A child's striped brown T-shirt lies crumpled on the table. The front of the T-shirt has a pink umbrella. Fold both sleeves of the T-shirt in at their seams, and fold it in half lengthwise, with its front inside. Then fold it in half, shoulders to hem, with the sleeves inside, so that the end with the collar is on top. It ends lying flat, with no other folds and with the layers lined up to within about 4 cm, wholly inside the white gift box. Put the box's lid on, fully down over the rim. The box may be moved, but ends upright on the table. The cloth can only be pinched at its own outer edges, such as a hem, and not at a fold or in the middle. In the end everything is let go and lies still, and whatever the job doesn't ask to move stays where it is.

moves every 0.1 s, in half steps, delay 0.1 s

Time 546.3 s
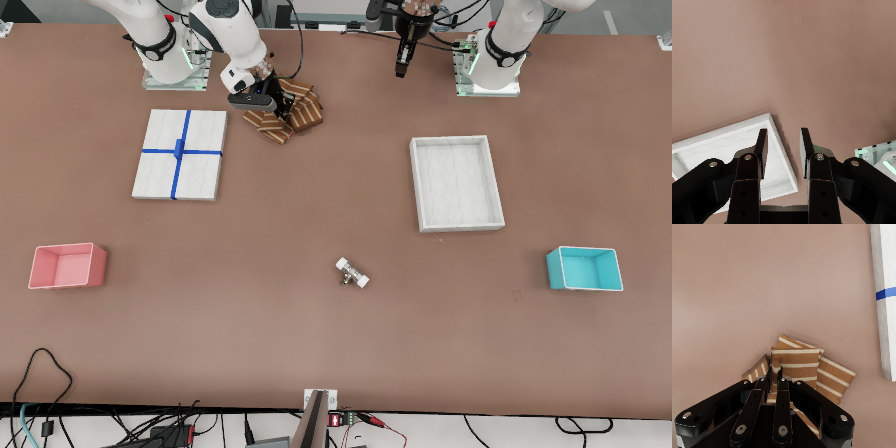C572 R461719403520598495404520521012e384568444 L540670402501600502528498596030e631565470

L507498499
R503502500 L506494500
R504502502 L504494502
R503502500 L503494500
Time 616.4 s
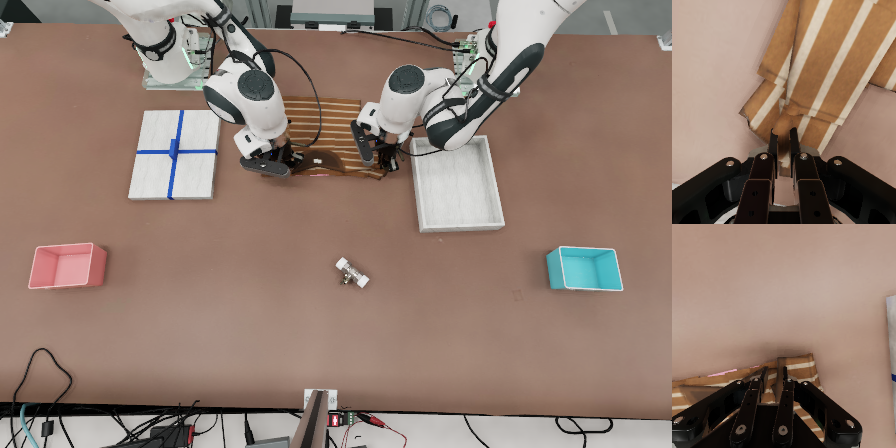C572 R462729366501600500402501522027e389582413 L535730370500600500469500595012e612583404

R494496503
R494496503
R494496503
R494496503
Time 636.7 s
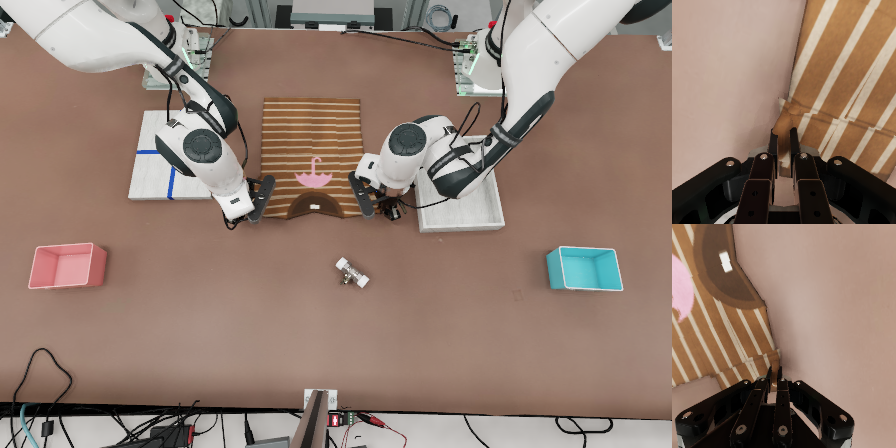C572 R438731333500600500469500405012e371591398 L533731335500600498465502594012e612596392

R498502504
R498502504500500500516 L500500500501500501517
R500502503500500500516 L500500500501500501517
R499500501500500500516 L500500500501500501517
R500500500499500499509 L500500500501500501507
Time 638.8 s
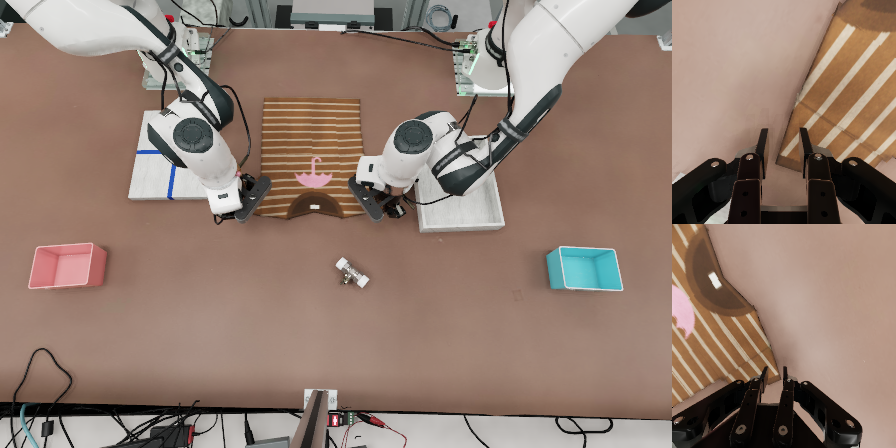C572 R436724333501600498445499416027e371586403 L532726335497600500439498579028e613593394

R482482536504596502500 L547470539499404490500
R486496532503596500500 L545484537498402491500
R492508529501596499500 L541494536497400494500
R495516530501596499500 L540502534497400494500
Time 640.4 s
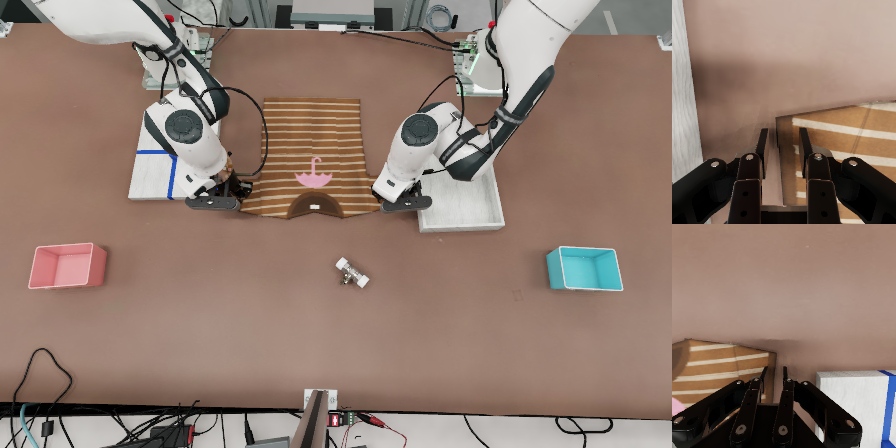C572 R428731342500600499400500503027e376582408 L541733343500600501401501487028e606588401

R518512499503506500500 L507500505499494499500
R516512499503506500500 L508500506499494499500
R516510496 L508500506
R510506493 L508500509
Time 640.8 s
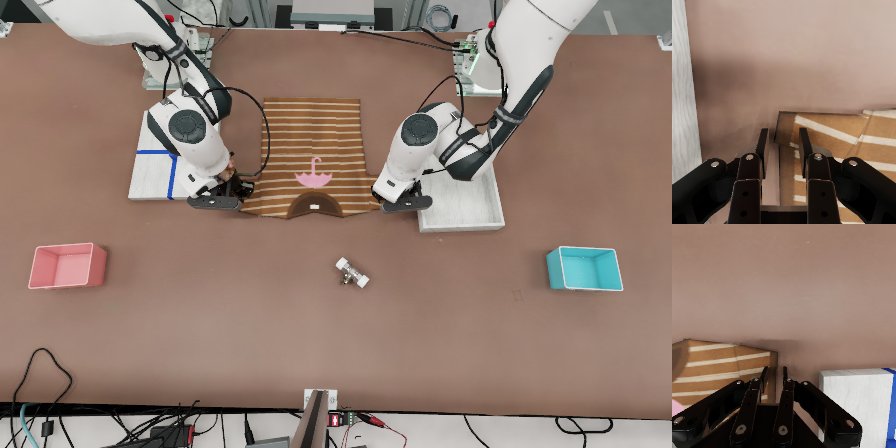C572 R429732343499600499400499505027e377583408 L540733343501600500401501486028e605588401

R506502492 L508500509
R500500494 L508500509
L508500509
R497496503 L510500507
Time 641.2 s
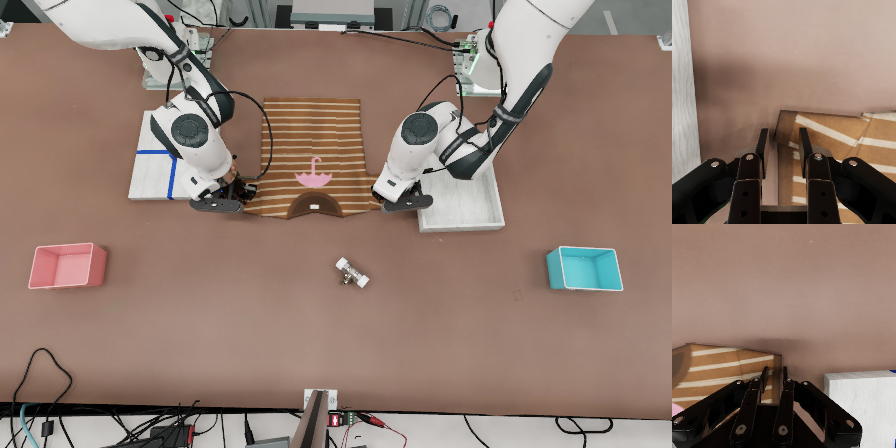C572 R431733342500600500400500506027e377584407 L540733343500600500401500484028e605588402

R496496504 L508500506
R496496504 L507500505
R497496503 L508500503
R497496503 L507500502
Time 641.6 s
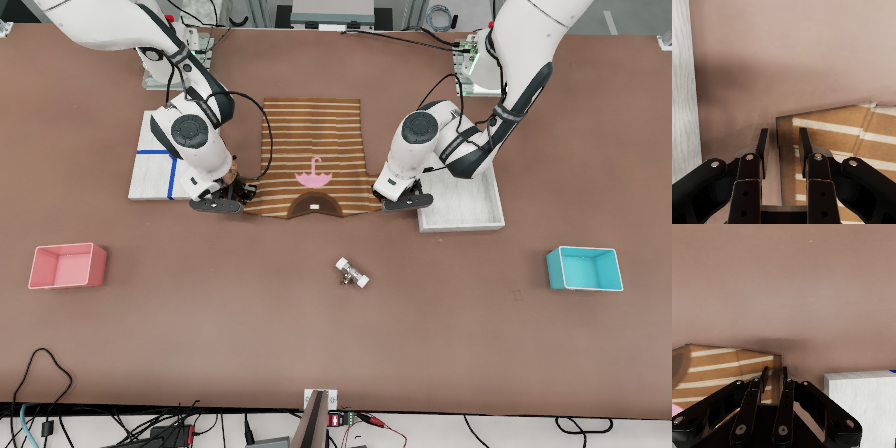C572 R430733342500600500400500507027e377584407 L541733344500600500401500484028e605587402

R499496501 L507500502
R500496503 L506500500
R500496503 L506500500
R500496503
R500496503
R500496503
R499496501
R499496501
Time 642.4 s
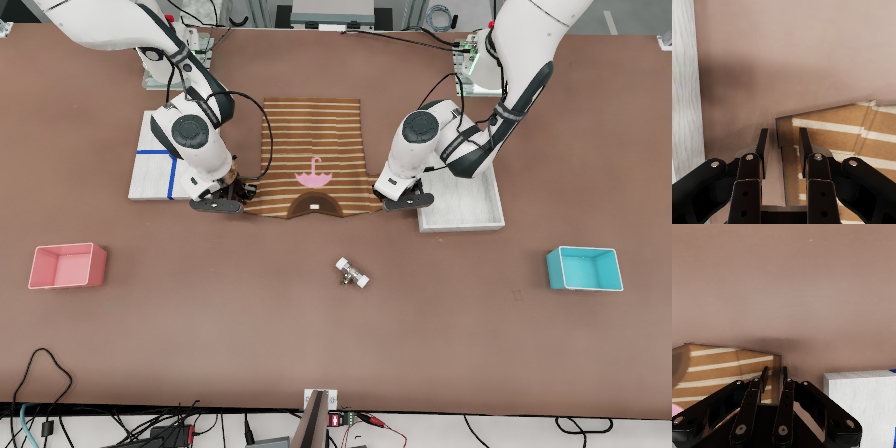C572 R430733342499600500400499506027e378584407 L541733344501600500401501484028e605587402

hold
hold
hold
hold
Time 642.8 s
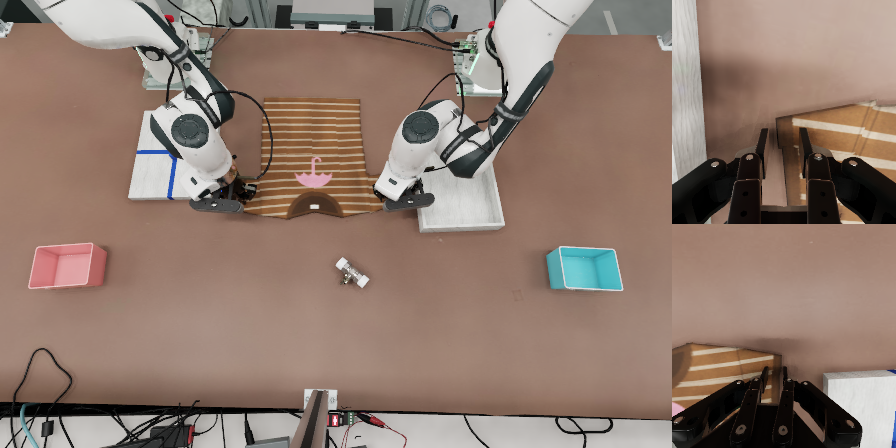C572 R430732342499600500400499506027e378584407 L542733344501600500401501484028e605587402

hold
hold
hold
L496500498
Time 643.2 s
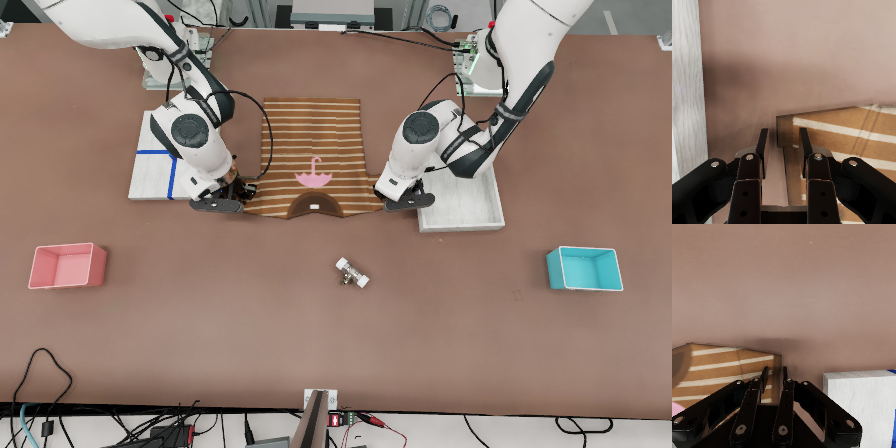C572 R430732342499600500400499506027e377584407 L542733344501600500401501484028e605587402

L496500498
L494500500
L494500500
L494500500
L494500500
L494500500
R500500500499500499472 L494500500500502500472
R501500499499500499472 L494500500500502500472
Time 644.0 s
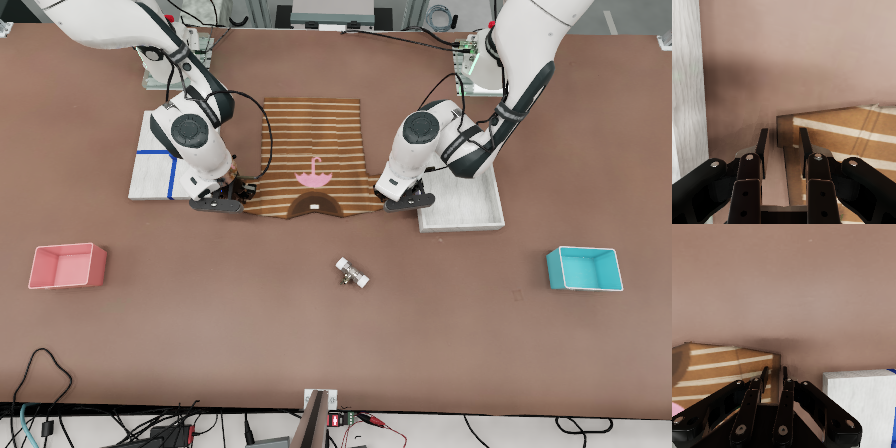C572 R430732342499600500400499506027e377584407 L542733344501600500401501484027e605587402

R501500499499500499473 L496500498500500500474
R501500499499500499487 L492502497500500503489
R501500499499500499488 L489502497498500504489
R501500499499500499488 L489502497498500504489
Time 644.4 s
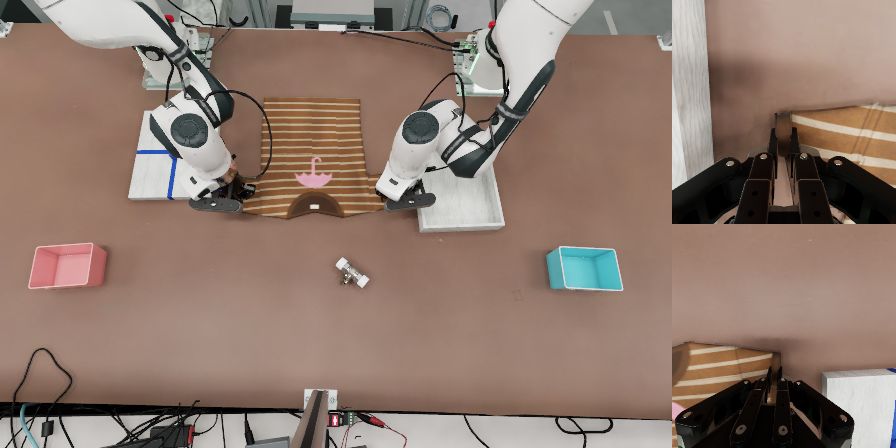C572 R430732342499600500400499506012e377584407 L543732344503600501401503484012e605587402

L489502497
L489502497
L489502497
L492502497
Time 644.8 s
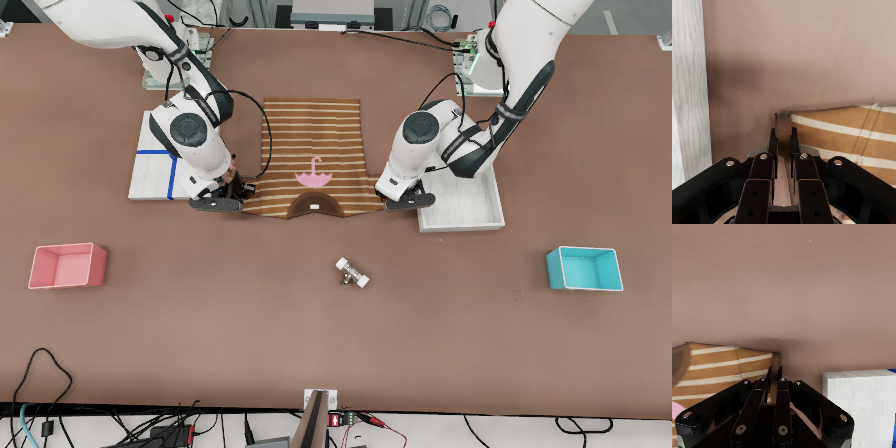C572 R430732342500600500400500506012e377583407 L542732344502600501401502484012e605587402

L493502498
hold
hold
hold
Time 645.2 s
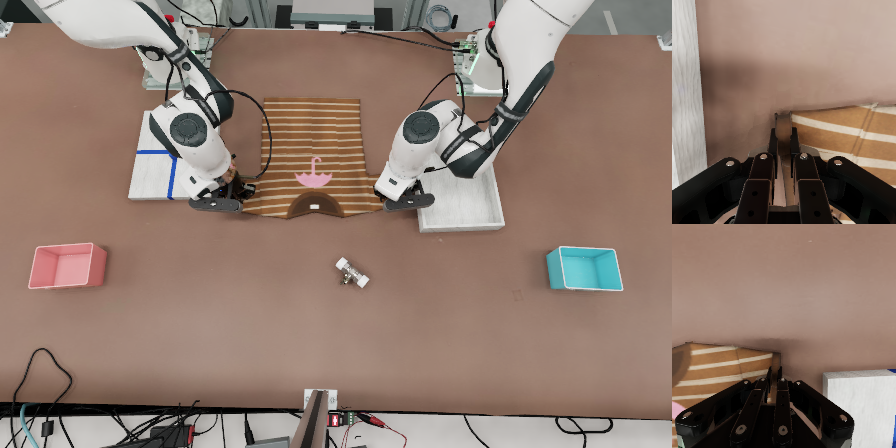C572 R430732342500600500400500506012e377583407 L542733344501600500401501484012e605587402

R511466500500498492490 L486468499500502508490
R521432499502498485490 L475434499498504515490
R537406501501494483490 L459408497499508517490
R545394502499492487490 L456388494497510514490
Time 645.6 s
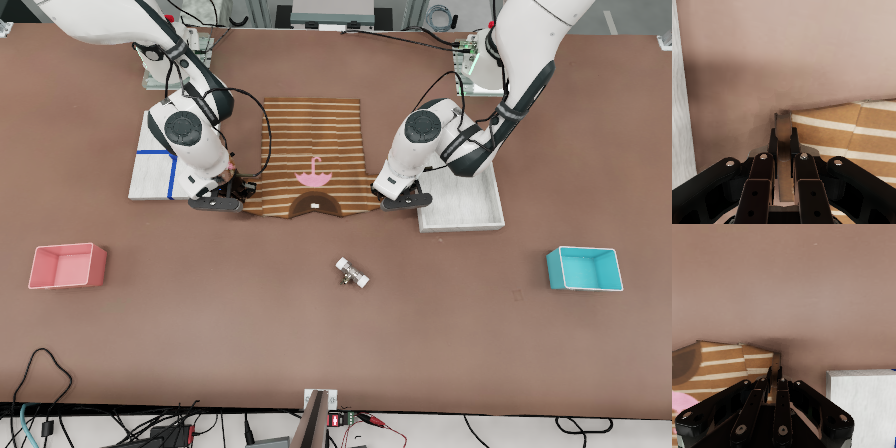C572 R433728342506600501400506505012e376582409 L537730344495600501401496485012e606586402

R563408510500488494490 L444390492494512505490
R580424516501486499490 L432400495494514500490
R594456514501488501490 L421430497496514493490
R603482505503490503490 L411456495498512491490
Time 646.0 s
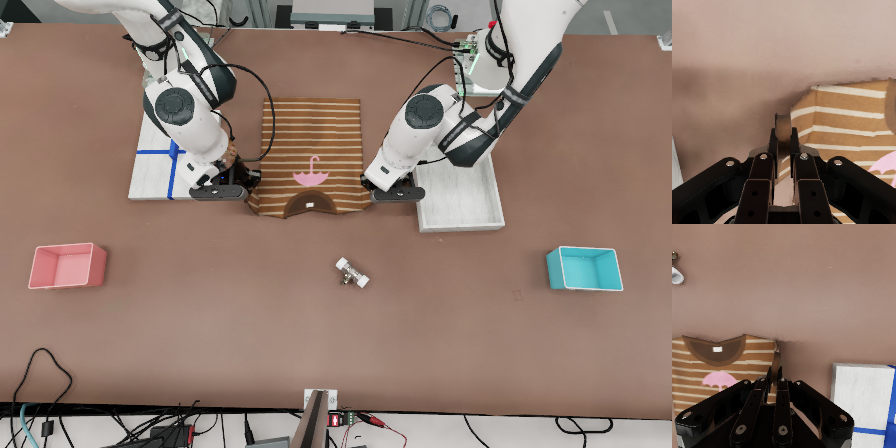C572 R442714343510599499401510499012e375577416 L527718343489599500401489492012e607583405

R596508498503494503490 L421486494499508493490
R588528492 L431510487499504493490
R560540485503502506490 L460526480500500492490
R536546477503504506490 L483530475499498490490
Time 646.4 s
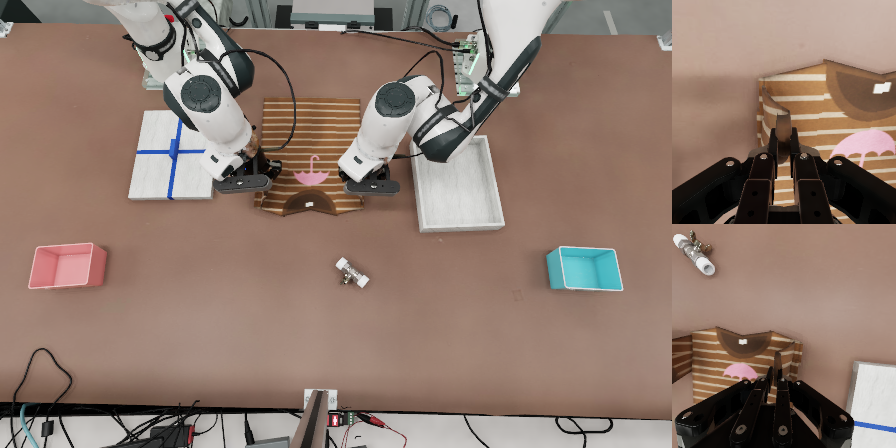C572 R454712346511599500401511494012e379578416 L514714345488599500401488498012e602585405

R521540475501504507490 L501528477499498490490
R519528474500504506490 L505526485498498491490
R521520475498504504490 L506526492498498491490
R522514477498504504490 L507524493498498491490
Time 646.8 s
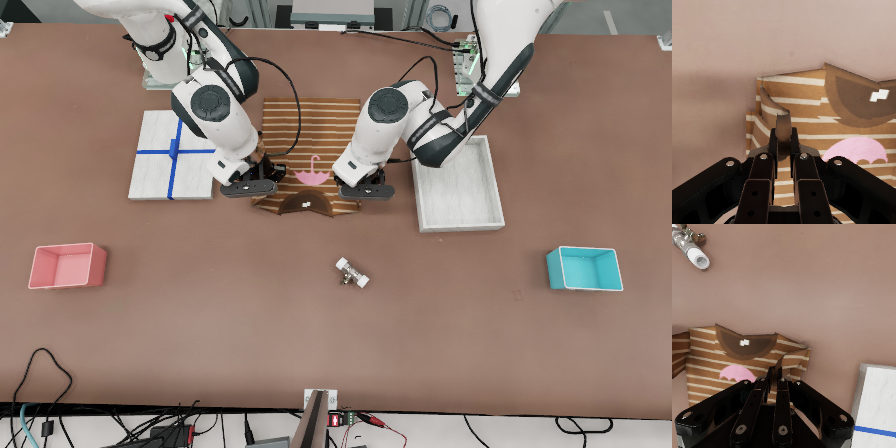C572 R455716346510599501401510493012e380580413 L512715343489599500401489497012e601587404

R522512477498504504490 L506524495498498491490
R522512477498504504490 L506524495498498491490
R522510480 L506524495498498491490
R519508482 L506524495498498491490
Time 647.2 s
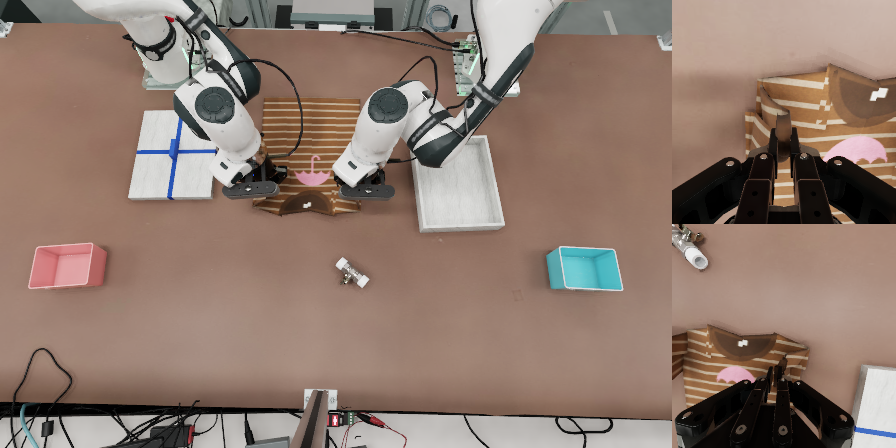C572 R457716345509600501401509494012e381581411 L512715343489599500401489497012e601587404

R508504488 L509524495498498491490
R492502494 L512524492498498491490
R487500498 L515524489498498491490
R487498504 L515524489498498491490
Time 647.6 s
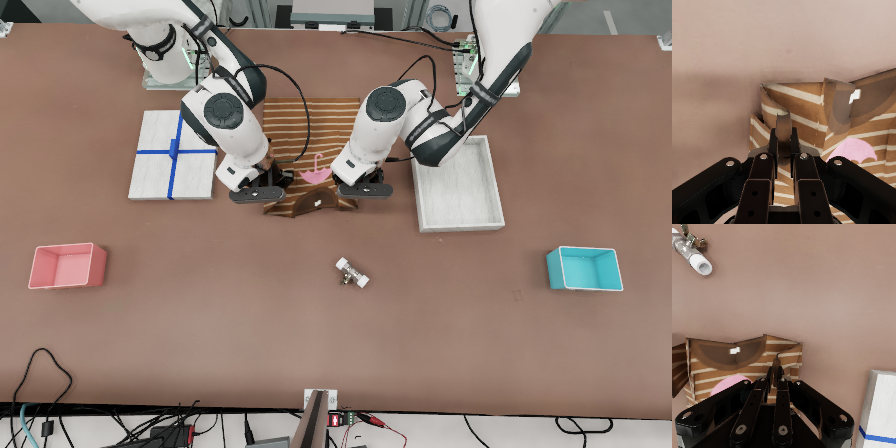C572 R460717343509600501401509495012e382583409 L511715344489599500401489497012e600587404

R490498507 L515524489498498491490
R491498508 L515524489498498491490
R493498507 L515524489498498491490
R493498507 L515524489498498491490
R493498507 L515524489498498491490
R493496507 L515524489498498491490
R494496505 L515524489498498491490
R494496505 L513524488498498491490
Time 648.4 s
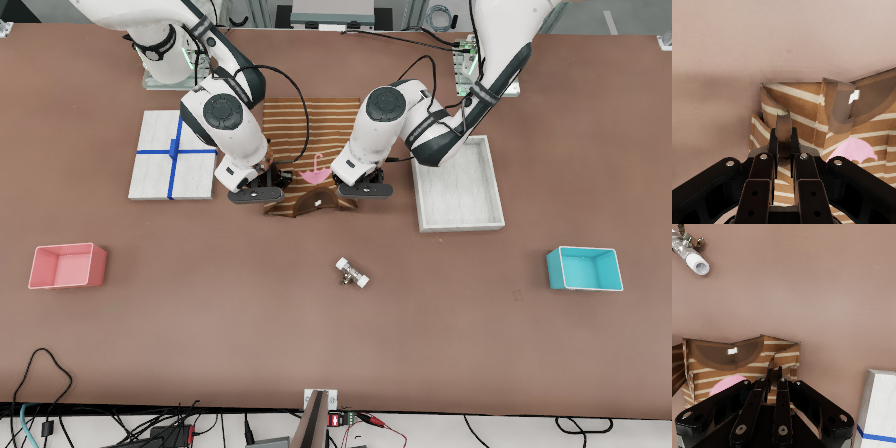C572 R459717343508600501400509495012e382583409 L511715344489599500401489497012e600587404

R496496501 L513524488498498491490
L513524488498498491490
R501496499 L515524489498498491490
R504496499 L515524489498498491490
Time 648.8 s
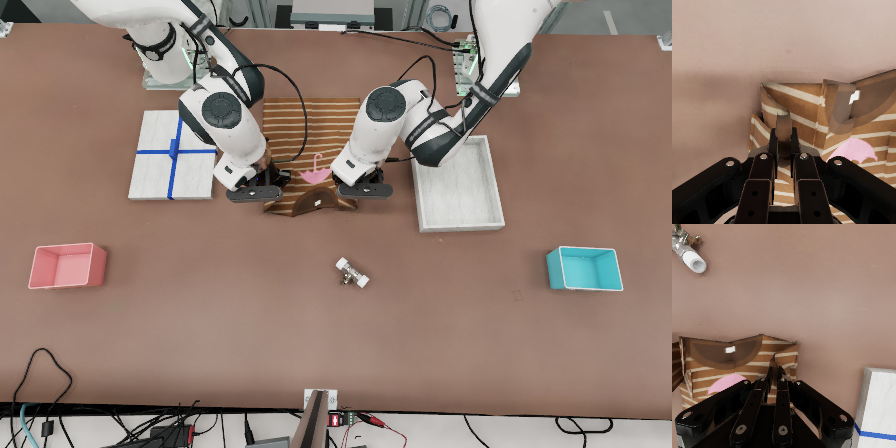C572 R457717344508600501400508495012e382583410 L511715344489599500401489497012e600587404

R506498497 L515524489498498491490
R506498497 L515524489498498491490
R506498497 L515524489498498491490
R504498499 L515524489498498491490
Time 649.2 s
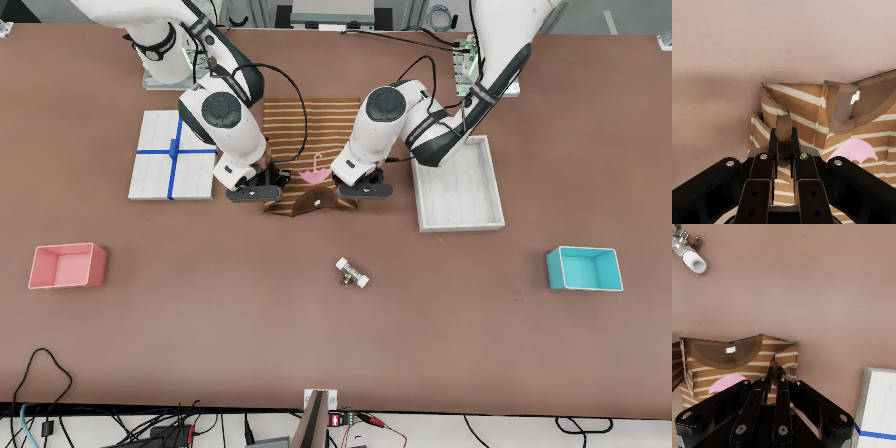C572 R458717344508600501400508495012e382583410 L511715344489599500401489497012e600587404

R503498497 L515524489498498491490
R503498497 L515524489498498491490
L515524489498498491490
L515524489498498491490
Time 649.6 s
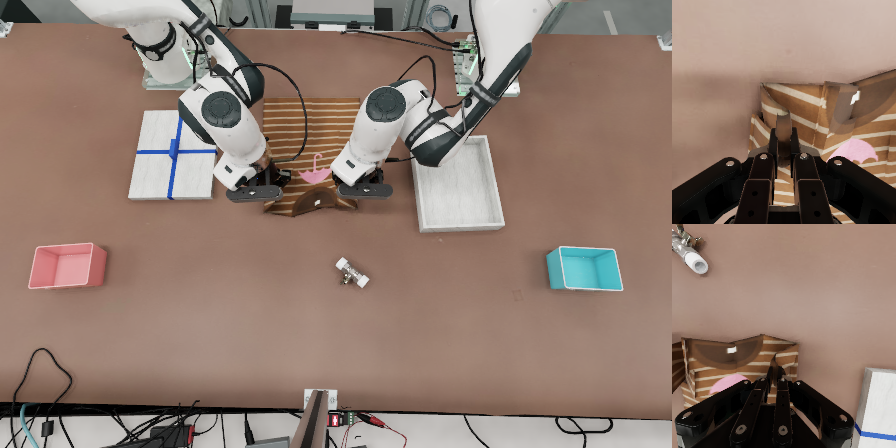C572 R458717344508600501400508495012e382583410 L511715344489599500401489497012e600587404

L515524489498498491490
L515524489498498491490
L515524489498498491490
L515524489498498491490
L532498490498498486490
L546474490499498479490
L577466492500498470490
L602458493498498466490
L587460488494498464490
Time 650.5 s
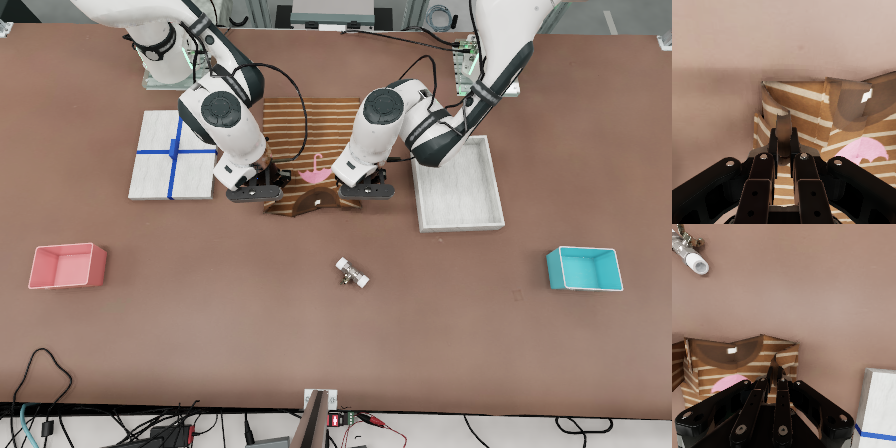C572 R458717344508600501400508495012e382583410 L515715345494600503400494497012e600587404

L561462484491500464490
L516476482491500470490
L478490479490500474490
L465506477489498480490
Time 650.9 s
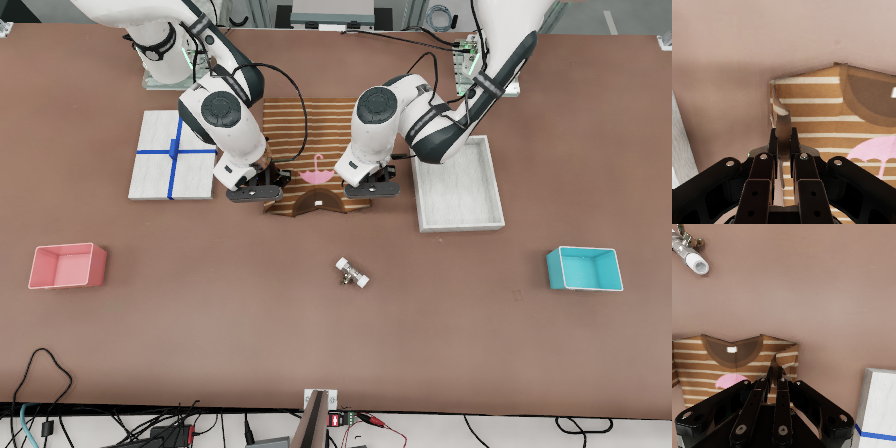C572 R458717344508600501400508495012e382583410 L521712346506600505400506498012e599586406

L467520473491498484490
L484522468492496488490
L500516465492496488490
L510502464490496490490
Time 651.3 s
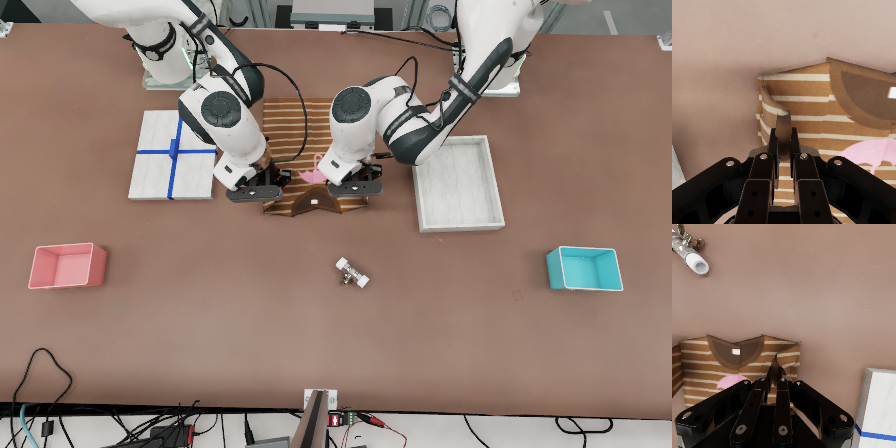C572 R458717344508600501400508495012e382583410 L514715347509600504400509499012e594590404

L517500468490496490490
L517500474490496490490
L516500477492498488490
L516498477492498488490
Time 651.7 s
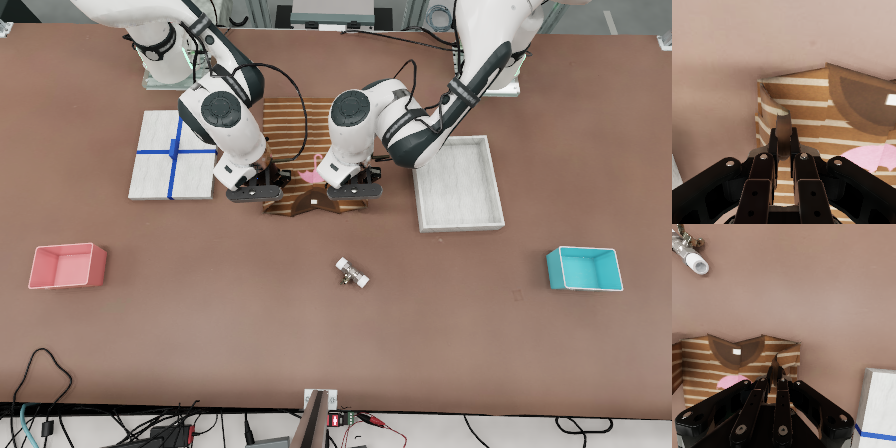C572 R458717344508600501400508495012e382583410 L514716346509600504400509498012e594591403

L516498477492498488490
L511498479493498493490
L506498486496498496490
L503496492
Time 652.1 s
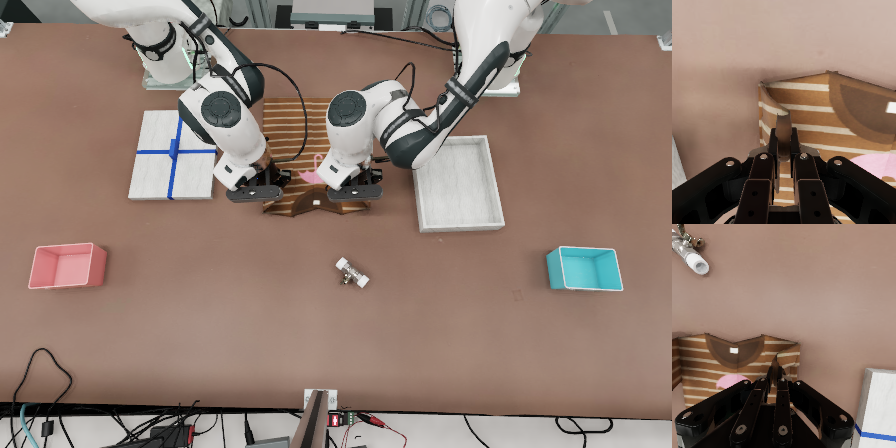C572 R458717343509600500400509495012e382583410 L515716343512599501401512497012e593592403

L503496497
hold
hold
hold
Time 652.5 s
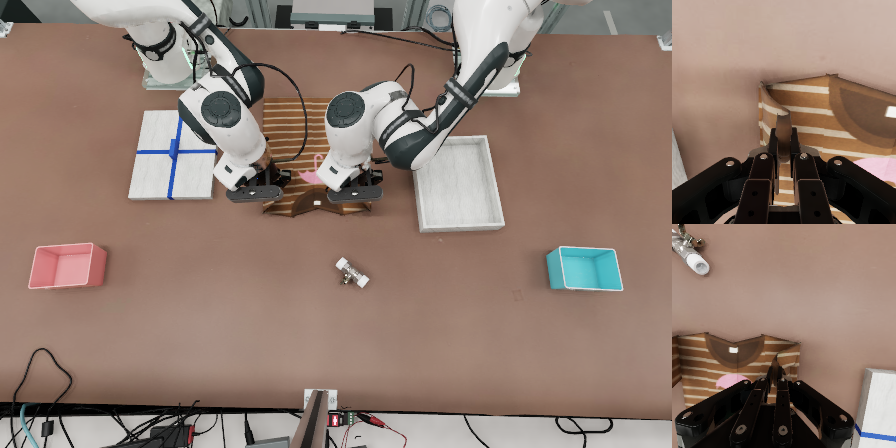C572 R458717343509600500400509495012e382583410 L516716343513599501401513496012e593592403

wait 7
R500502500500500500518 L501498501500500500525
R500502500500500500518 L501498501500500500525
R500502500500500500518 L501498501500500500525
R500502500500500500510 L501498501500500500514
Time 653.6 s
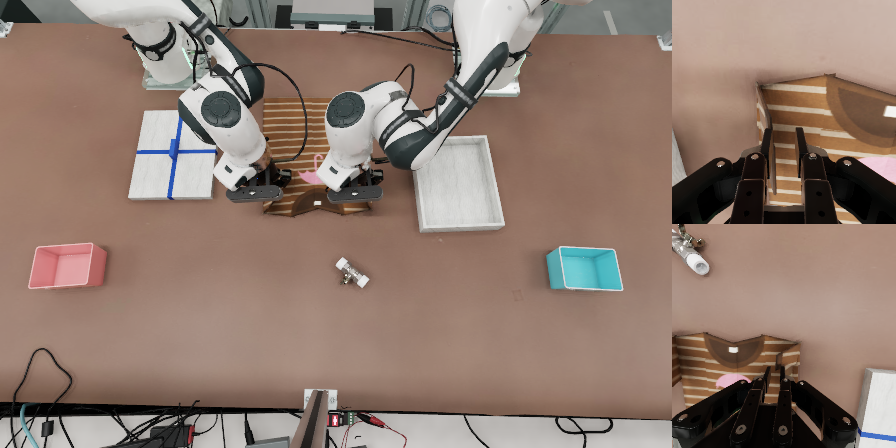C572 R458717343509600500400509495024e382583410 L516716343513599501401513496028e593592403

hold
hold
hold
hold
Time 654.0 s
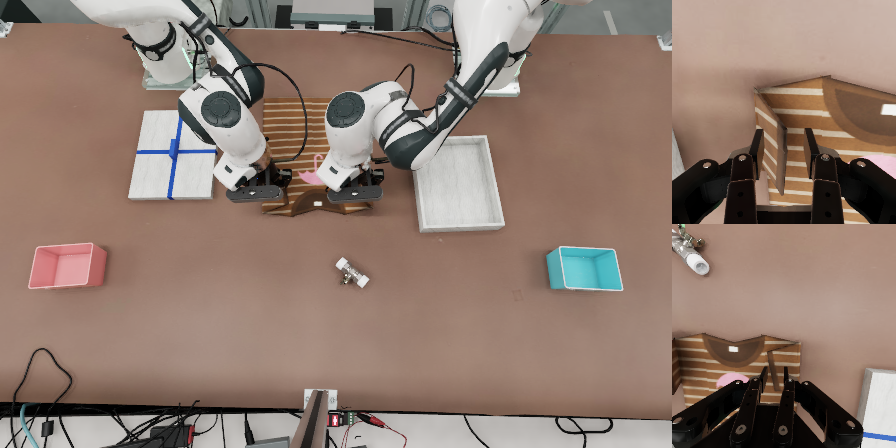C572 R458717343509600500400509495029e382583410 L516716343513599501401513496037e593592403

hold
hold
hold
hold
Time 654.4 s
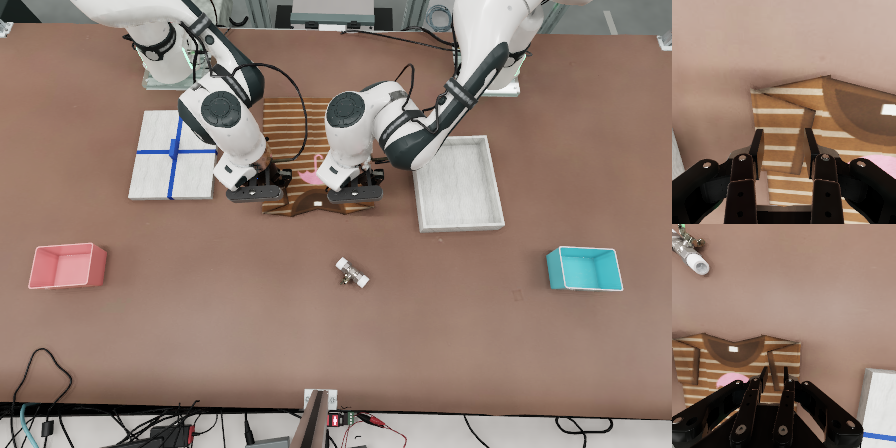C572 R458717343509600500400509495029e382583410 L516716343513599501401513496037e593592403

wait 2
R496476501 L510464502
R493450501 L517432503
R497424508500502503500 L546414509500502503500
R498404515 L574410516501504507500
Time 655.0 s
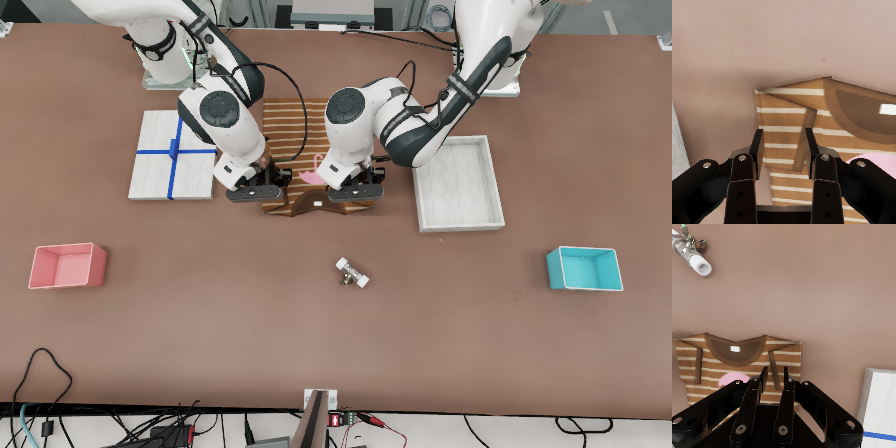C572 R458715343509600501401509495029e382582411 L516712342514599500401514496037e594590405

R510396534500506508500 L621430530504508513500
R524396549500508511500 L657450540504508516500
R543408564499510514500 L678468545504510519500
R562418573498514515500 L689476548502508520500
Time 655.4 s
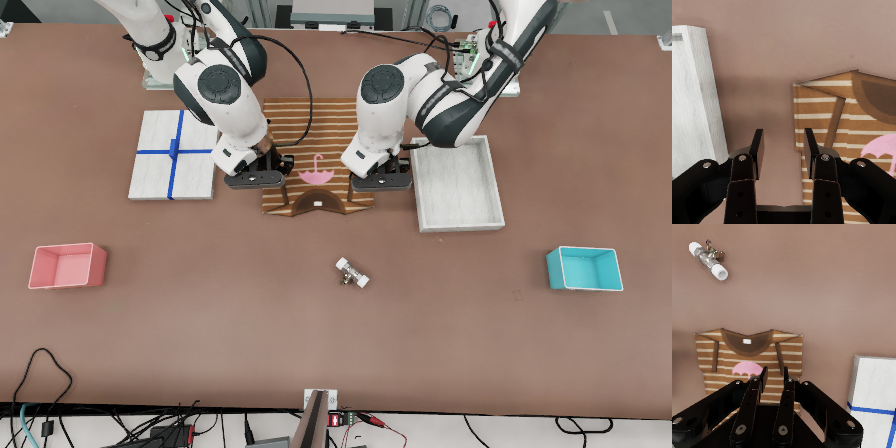C572 R461702347507600501400507496029e382577418 L531701343510599500401510499037e603579414

R582438574498514513500 L689486551499506517500
R592454570498512510500 L684492548497504514500
R598474559497510508500 L678502548495500510500
R603488549497508508500 L674510544495498507500
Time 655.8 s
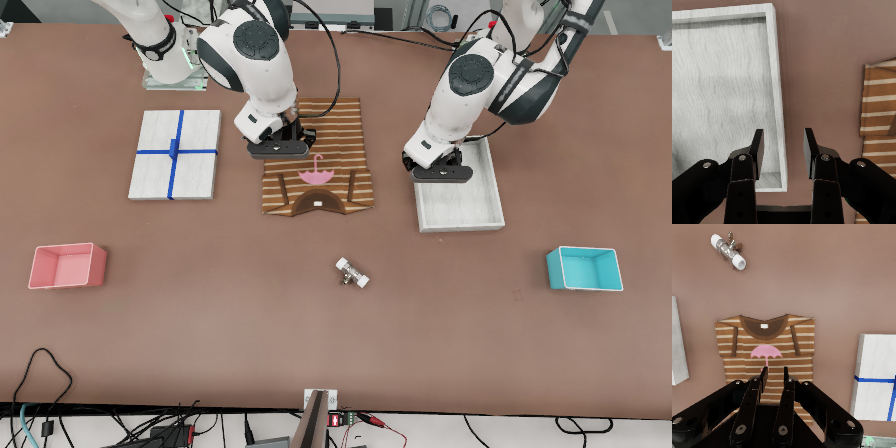C572 R474693360503600501400503500029e386575423 L560699348504600502400504502037e614569430

R610500543497506508500 L673516536495496507500
R616508537497506506500 L671518532495494507500
R619514534497506506500 L667518528495494507500
R616514531497506506500 L663516526494494505500
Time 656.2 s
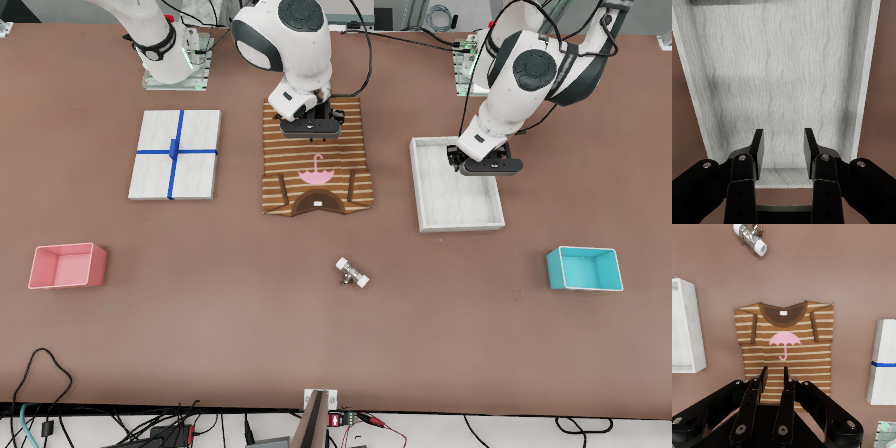C572 R491691370502600502400502500029e392578423 L587703354504600503400504500037e618565441

R604512524495506507500 L641512522493496507500
R591510516494506505500 L618508519493496507500
R565508503493506507500 L582502512493498507500
R544506492493506507500 L554498505494498505500
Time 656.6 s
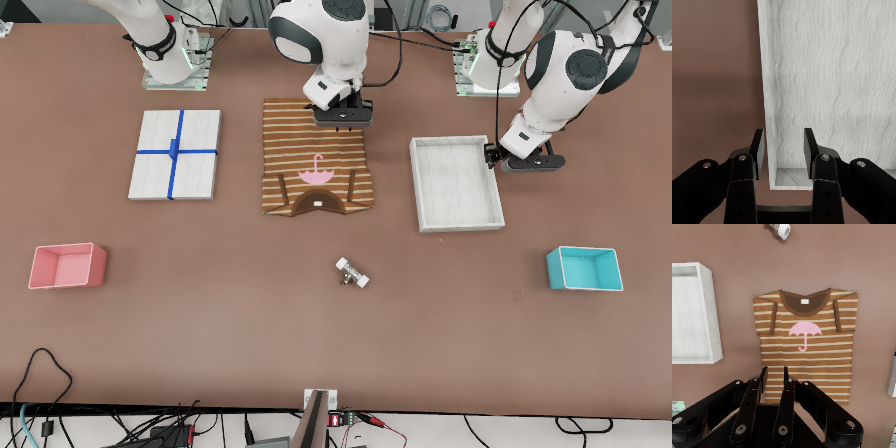C572 R506692378502600504400502500029e400584419 L610706358504600503400504497037e620564446

R521504481493506507500 L524494500494500505500
R508504476491506505500 L506492495494502505500
R501502475491506505500 L499492493494502505500
R497502476491506505500 L498492491494502505500
